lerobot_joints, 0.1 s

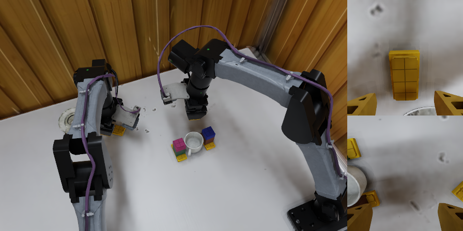R joints 29 131 121 -71 -5 -50, 416 -65 108, 10 15 -98, 98 -19 7, 62. L joints -15 148 137 -79 0 110, 479 181 44, 0 0 -100, -81 58 0, 50. Camera 5 145 803, 49 -19 -85, -36 -93 0
{"right_j1.pos": 29.1, "right_j2.pos": 130.8, "right_j3.pos": 120.8, "right_j4.pos": -70.7, "right_j5.pos": -4.6, "right_j6.pos": -49.8, "right_grip.pos": 67, "left_j1.pos": -15.3, "left_j2.pos": 148.0, "left_j3.pos": 137.3, "left_j4.pos": -79.4, "left_j5.pos": 0.2, "left_j6.pos": 110.4, "left_grip.pos": 54}

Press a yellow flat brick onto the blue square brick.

{"right_j1.pos": 22.2, "right_j2.pos": 138.9, "right_j3.pos": 130.0, "right_j4.pos": -64.9, "right_j5.pos": -7.1, "right_j6.pos": -29.0, "right_grip.pos": 54, "left_j1.pos": -15.3, "left_j2.pos": 148.0, "left_j3.pos": 137.3, "left_j4.pos": -79.4, "left_j5.pos": 0.2, "left_j6.pos": 110.4, "left_grip.pos": 53}
